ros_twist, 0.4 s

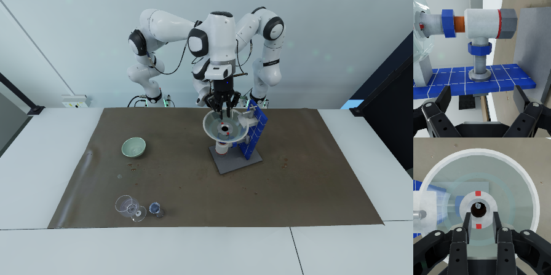R 563 60 373, 33 11 -94, 32 -95 0, 31. L 390 82 174, 89 45 -13, -13 -4 -99, 87. Camera 1044 -33 878, -59 3 -81, 2 100 2

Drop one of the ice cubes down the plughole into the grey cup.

right_twist: {linear: {x: 0.027, y: -0.107, z: 0.057}, angular: {x: 0.00, y: 0.01, z: 0.00}}
right_gripper: {position: 0.086}
left_twist: {linear: {x: 0.000, y: 0.000, z: 0.000}, angular: {x: 0.00, y: 0.00, z: 0.00}}
left_gripper: {position: 0.087}
